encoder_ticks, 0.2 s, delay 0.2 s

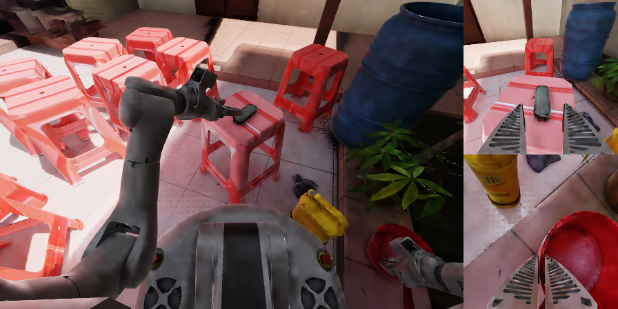R joints -107 -41 23 -107 5 -37 26, 173 -543 94, 28 -9 -95, 43 -88 21, 9. L joints 39 2 11 -128 41 72 -68, 591 27 479, 65 -55 -53, -64 -76 0, 75. Base. Head 0 50. Camera 40 26 881, 64 0 -77, 0 -100 0
830,1583,2312,825,2100,1621,2342,9,2490,2074,2172,589,2512,2872,1280,75,0,0,2048,2048,2621

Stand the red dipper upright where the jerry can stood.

839,1582,2305,836,2098,1628,2340,0,2490,2074,2172,589,2512,2872,1280,75,0,0,2048,2048,2621
